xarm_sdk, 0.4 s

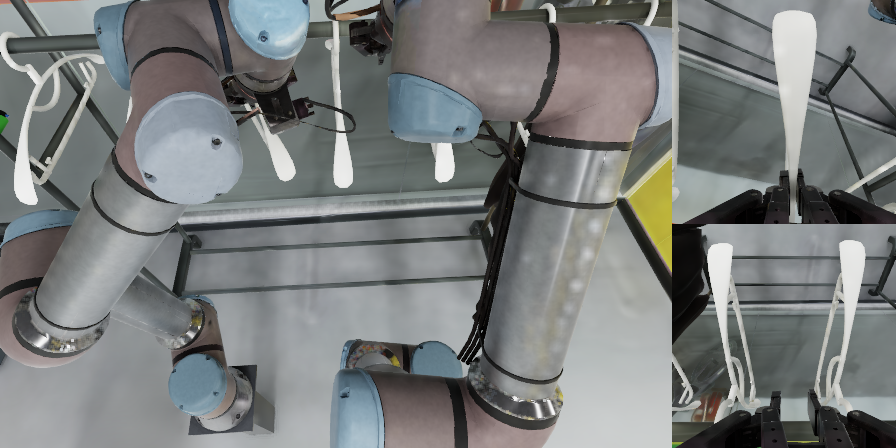R 346 -153 1295, 64 -1 -77, 1 100 0, 28. L 375 73 1204, 59 25 -77, -39 92 0, 8. Camera -170 -48 1630, 54 -1 -84, -6 -100 -2
right.set_servo_cartesian([345.6, -153.5, 1295.0, -179.9, 39.8, 179.7])
right.set_gripper_position(272)
left.set_servo_cartesian([374.9, 73.0, 1204.0, -179.9, 39.6, -156.8])
left.set_gripper_position(79)

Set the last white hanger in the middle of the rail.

right.set_gripper_position(269)
left.set_servo_cartesian([370.2, 100.4, 1204.1, -179.6, 40.0, -175.2])
left.set_gripper_position(0)
